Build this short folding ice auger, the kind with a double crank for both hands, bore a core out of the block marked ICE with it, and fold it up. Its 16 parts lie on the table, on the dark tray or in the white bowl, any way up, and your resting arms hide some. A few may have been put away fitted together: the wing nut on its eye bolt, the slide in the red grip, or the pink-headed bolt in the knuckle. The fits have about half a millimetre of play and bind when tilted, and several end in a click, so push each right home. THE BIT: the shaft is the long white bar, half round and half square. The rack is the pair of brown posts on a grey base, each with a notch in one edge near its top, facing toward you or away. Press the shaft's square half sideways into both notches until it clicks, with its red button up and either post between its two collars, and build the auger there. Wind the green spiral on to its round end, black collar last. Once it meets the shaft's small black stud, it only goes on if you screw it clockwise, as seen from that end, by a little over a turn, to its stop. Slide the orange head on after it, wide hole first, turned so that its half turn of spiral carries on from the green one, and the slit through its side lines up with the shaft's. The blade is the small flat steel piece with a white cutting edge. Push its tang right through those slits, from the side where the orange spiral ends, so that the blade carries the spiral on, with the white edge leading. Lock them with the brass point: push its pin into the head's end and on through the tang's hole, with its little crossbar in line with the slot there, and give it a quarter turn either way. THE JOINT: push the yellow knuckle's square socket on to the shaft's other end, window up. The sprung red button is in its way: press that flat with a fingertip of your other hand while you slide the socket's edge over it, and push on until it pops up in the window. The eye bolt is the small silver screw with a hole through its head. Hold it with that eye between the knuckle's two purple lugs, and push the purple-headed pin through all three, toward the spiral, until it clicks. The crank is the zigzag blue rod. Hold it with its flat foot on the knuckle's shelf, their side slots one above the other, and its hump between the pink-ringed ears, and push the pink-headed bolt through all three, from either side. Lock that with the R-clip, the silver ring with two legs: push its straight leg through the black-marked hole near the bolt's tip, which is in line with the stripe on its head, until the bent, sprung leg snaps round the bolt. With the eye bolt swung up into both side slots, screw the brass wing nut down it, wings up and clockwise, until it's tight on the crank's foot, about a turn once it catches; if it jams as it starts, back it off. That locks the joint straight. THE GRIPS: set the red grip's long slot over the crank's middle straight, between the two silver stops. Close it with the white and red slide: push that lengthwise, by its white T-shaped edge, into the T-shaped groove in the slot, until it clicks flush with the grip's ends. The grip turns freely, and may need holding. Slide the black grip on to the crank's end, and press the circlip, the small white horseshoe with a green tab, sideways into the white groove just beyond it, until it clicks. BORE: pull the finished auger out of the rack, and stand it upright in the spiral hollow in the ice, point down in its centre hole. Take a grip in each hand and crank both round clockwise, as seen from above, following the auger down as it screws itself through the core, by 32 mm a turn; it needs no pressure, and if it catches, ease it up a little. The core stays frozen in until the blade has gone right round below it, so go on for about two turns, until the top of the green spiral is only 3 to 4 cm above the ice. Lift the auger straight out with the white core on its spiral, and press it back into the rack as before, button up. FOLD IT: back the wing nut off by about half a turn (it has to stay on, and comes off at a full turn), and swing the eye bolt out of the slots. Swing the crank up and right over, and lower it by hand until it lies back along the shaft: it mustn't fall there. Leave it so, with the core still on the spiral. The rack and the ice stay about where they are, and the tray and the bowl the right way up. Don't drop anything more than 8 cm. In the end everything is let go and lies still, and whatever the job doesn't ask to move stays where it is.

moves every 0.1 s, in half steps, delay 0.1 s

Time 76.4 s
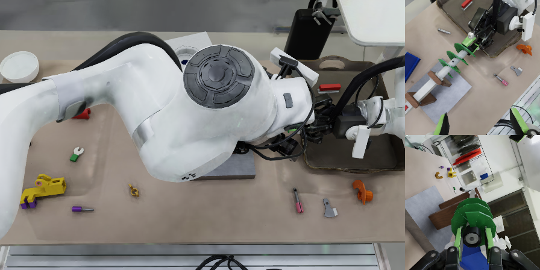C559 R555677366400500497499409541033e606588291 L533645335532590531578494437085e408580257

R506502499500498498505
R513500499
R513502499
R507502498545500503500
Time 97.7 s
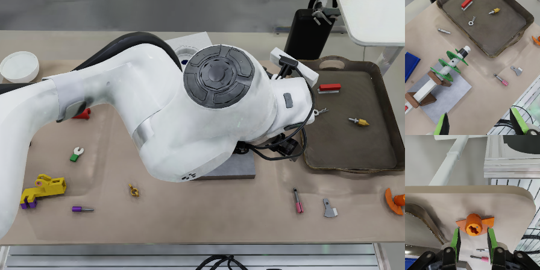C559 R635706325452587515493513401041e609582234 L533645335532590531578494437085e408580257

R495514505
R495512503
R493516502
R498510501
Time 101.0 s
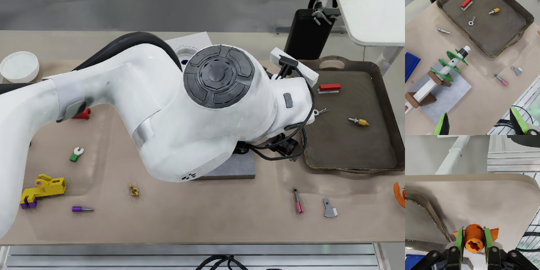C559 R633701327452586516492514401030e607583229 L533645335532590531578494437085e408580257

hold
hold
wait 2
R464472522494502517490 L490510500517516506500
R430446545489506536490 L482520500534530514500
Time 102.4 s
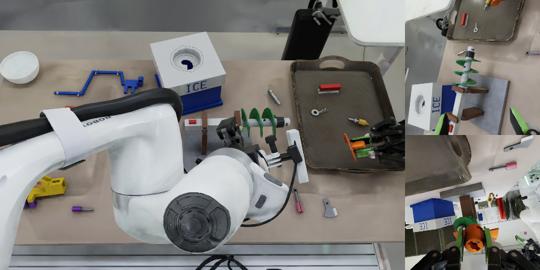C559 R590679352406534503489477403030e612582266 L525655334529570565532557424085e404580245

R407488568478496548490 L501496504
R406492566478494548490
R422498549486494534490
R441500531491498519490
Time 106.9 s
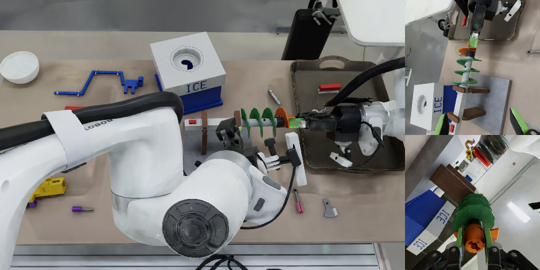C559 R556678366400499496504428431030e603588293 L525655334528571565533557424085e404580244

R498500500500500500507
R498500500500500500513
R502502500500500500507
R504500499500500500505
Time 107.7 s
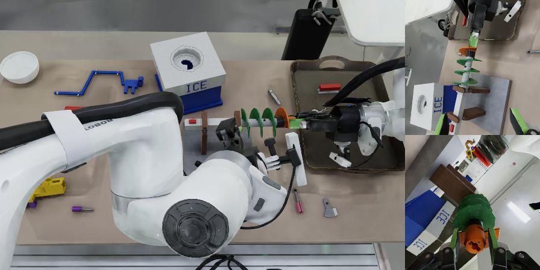C559 R555678366400499496503428431043e603589293 L525655334528571565533557424085e404580245

hold
R533500502 L493486519484490480483
R561500502 L489472538470480462483
R567504496512500495500 L483464552465480459468
R546508488524498487500 L487472538462480460479
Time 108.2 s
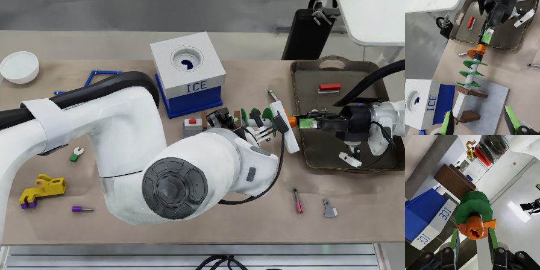C559 R566678366400500497502431428043e605588291 L523650342537574556553533422068e402579247

R518512478537496474500 L490470533460480462465
R513514472549496469500 L488468540459480463471
R508514465551492467493 L490468541458478467464
R510516465549490469493 L491468537456478469473
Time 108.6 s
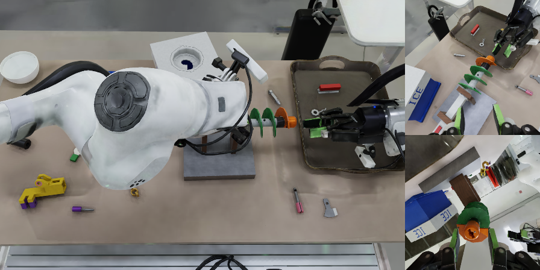C559 R569680360403522496494459409041e607584280 L520644350550576541570493429033e399579252

R511520470549486469492 L491466539454478470483
R510518467549484469500 L490468541453480472492
R510518467547480468495 L492468541452480476500
R509516469545478468500 L492466541450478476500
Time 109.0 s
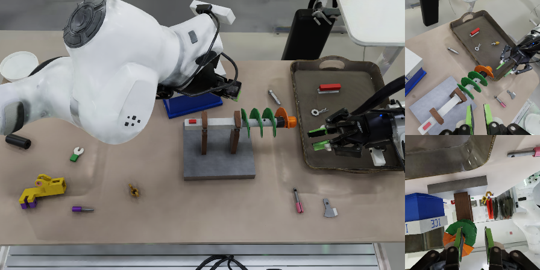C559 R572684354411545497502496400033e609580264 L517637359560576524576456452016e399579258

R511516470545474468495 L490464541449478480500
R511516470543472467500 L488466542449480482500
R512516468540470469500 L490466543448480485500
R514516468539468468500 L489466545448480487500
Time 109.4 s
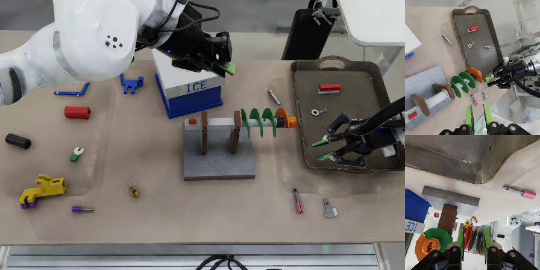C559 R575687347425566497526526407028e611580248 L515630368569573506573433487016e402579265

R514516468537464468500 L496480526469488492500
R513516470535462467500 L501492506492498498500
R515516471531460466500 L504502491
R515516471529460466500 L499502496
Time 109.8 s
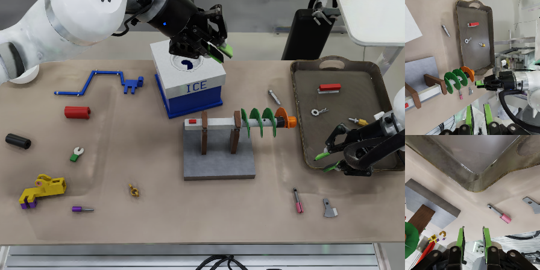C559 R578690341444583497559537428028e611582235 L515627371571571500571429500016e405580270

R515514471526458467500 L496502501
R516514469526456469500
R518514469522454468500
R515514471519454465500
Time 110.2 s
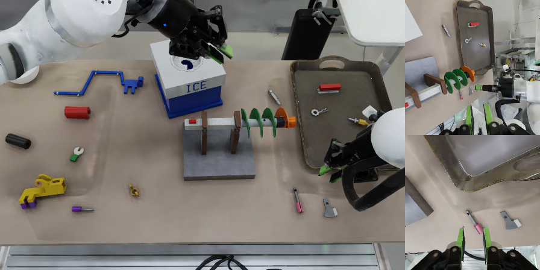C559 R580693335463593498584532457028e611584226 L514627372571571500571429500016e405580270

R515512473514454466500
R515514473512452468500
R515512471510452467500
R513512470506452466500
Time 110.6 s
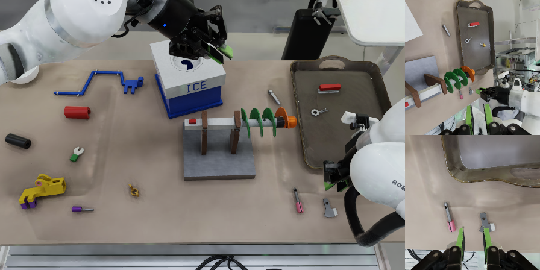C559 R584696328491600500600509499028e610587219 L514627371570571500571430500016e404580270

R508506483503474480500
R501500496501494496500
R501498504
hold
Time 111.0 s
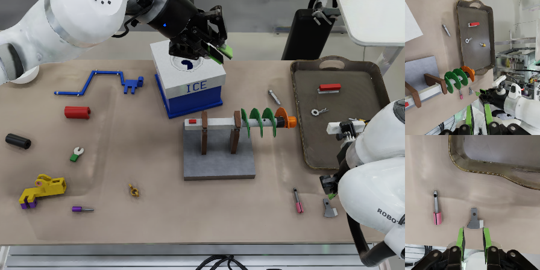C559 R585697326500600500599500511028e610589216 L514627371570571500571430500016e404580270

hold
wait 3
R498526500
R498548500
R500544500
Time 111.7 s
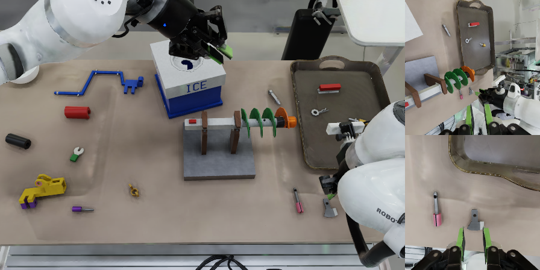C559 R585700326499600500599500511028e609588217 L514627371570571500571430500016e404580270

R500530500
R500526500
R500534498
R500524502
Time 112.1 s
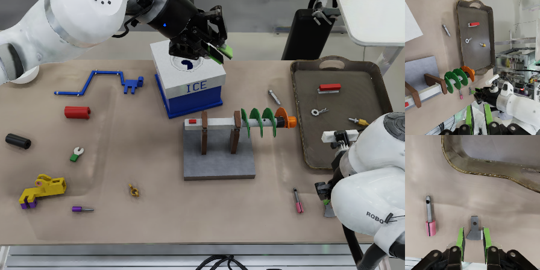C559 R585708326499600500599501511028e608586223 L514627371570571500571430500016e404580270

R500514502
R500514500
R500518500
R500510500
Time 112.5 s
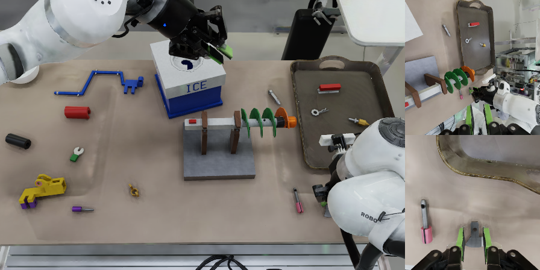C559 R585711326499600500599501511028e608584226 L514627371570571500571430500016e404580270

R500508500
R500510500
R500516500
R500512500
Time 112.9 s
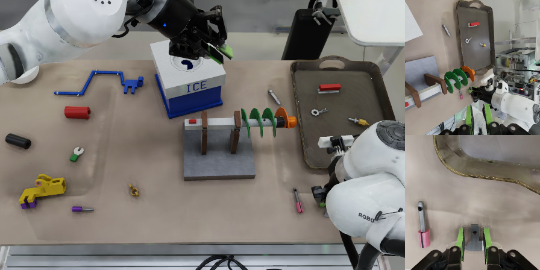C559 R585713326499600500599501511028e607583229 L514627371570571500571430500016e404580270

R500504500
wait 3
R502500499
R502500499502498499500
hold
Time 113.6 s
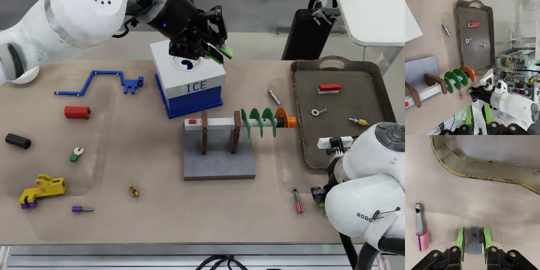C559 R585714326499600501599500511028e607583230 L514627371570571500571430500016e404580270

hold
hold
hold
hold
R502500500500500500472
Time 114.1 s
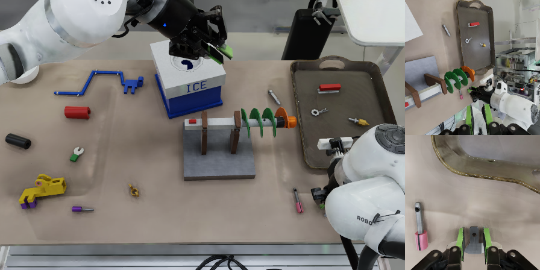C559 R585714326500600501599500512028e607583229 L514627371570571500571430500016e404580270

R502500500500500500472
R500500500500500500475
R500500500500500500485
R500500500500500500487
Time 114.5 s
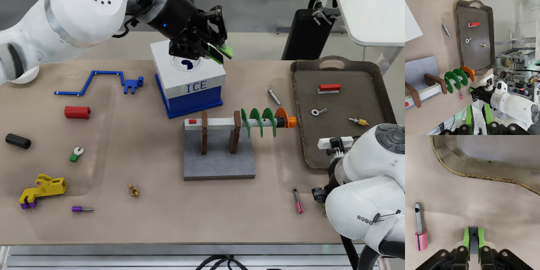C559 R585714326500600502599500512012e607583229 L514627371570571500571430500016e404580270

R500500500500500500487
R500500500500500500487
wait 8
R500478500
R500456500
R500438498
R499442496
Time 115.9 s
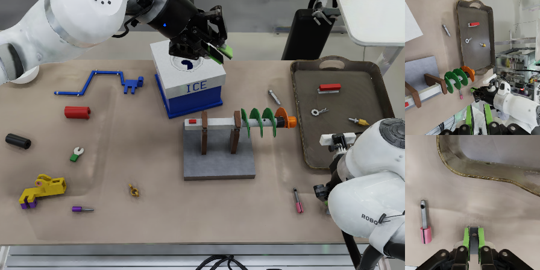C559 R585707326500600502599500512012e608585224 L514627371570571500571430500016e404580270

R499470498
R498492500
hold
hold
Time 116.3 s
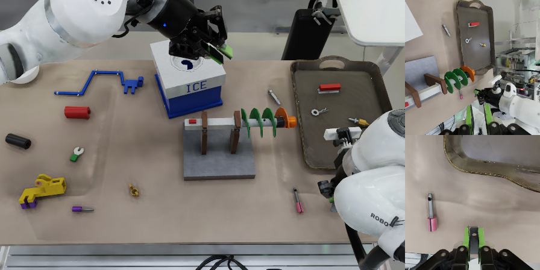C559 R586703326500600501599500512012e609587219 L514627371570571500571430500016e404580270

hold
hold
R485456513501506506490
R472412524499512512490
R462388528497514514490
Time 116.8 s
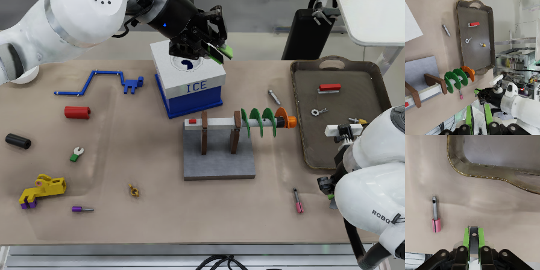C559 R582695329496600502600504507012e609588218 L514627371570571500571430500016e404580270

R463400526497516514490
R459410533496518516490
R456408537496518517490
R451412542493520519490
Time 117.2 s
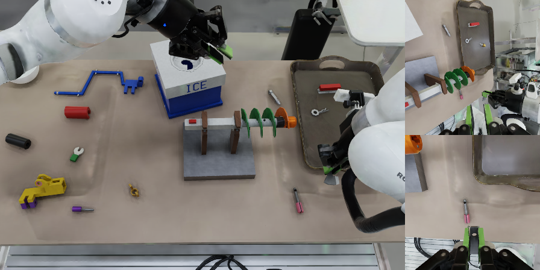C559 R574674336485599502599516494012e610588219 L514627371570571500571430500016e404580270

R446418545493522521490
R440426551492524525490
R435432558490528526490
R427448563487530528490
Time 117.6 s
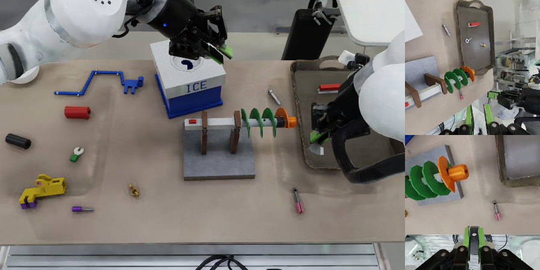C559 R562658347468595502591532474012e609584229 L514627371570571500571430500016e404580270

R422456568487530530490
R422466570484530531490
R421470571482530531490
R421466571480528530490
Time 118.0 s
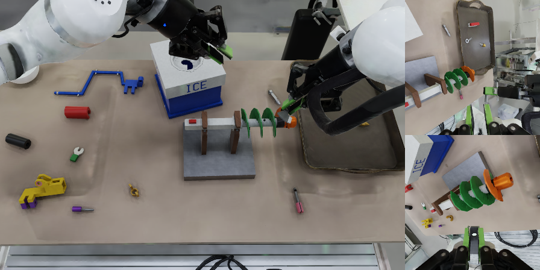C559 R545650361448585501573546450012e606580243 L514627371570571500571430500016e404580270

R421462571480526530490
R426450567480524530490
R429442563481522528490
R461462536488512516490
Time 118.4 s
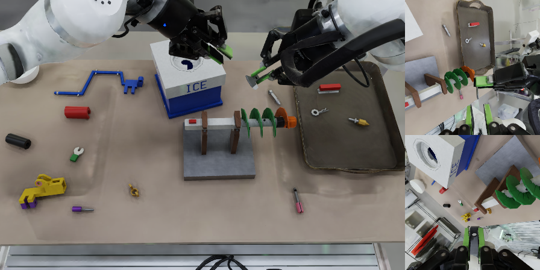C559 R529640375430572501551551430012e602579256 L514627371570571500571430500016e404580270

R489488510
R505502497
R503500497
hold
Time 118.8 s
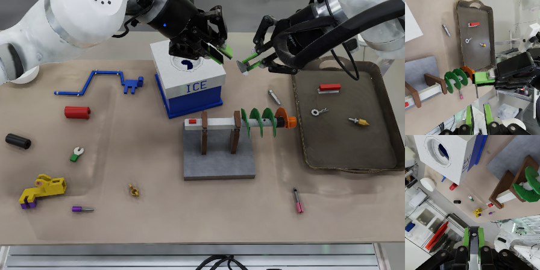C559 R527639377429570501549550429012e601579259 L514627371570571500571430500016e404580270

hold
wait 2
L515514499
L527526500
L524522502
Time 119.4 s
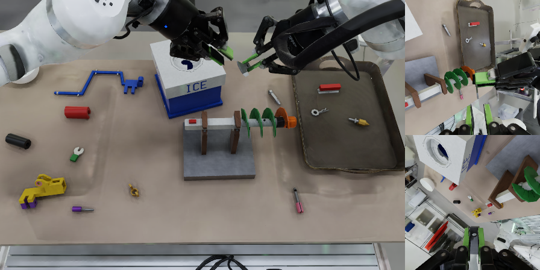C559 R528639376429571501549550429012e602579259 L516629371570571500571430500016e405580270

L517516504500500502500
L514512501
L518516502
L517514504
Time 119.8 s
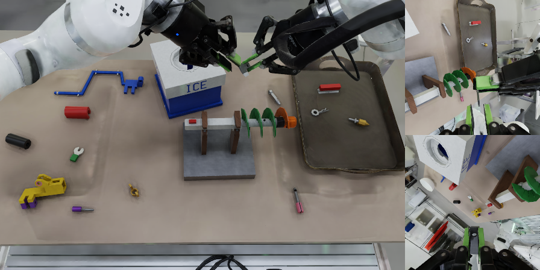C559 R528639376429571501549550429012e602579259 L520633371569572500572431500016e407581272

L514508503
L512508501
L514510501
L512510501
